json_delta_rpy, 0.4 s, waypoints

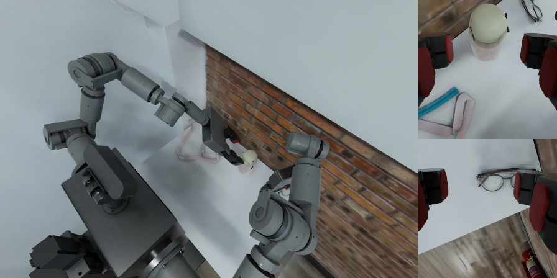R 545 -293 125, 2 4 -100, 89 -45 0, 106. L 529 -38 211, 39 -39 -83, -71 -71 0, 106. Camera 86 -283 1106, 37 38 -85, 72 -69 0

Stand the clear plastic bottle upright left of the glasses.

{"done": true}
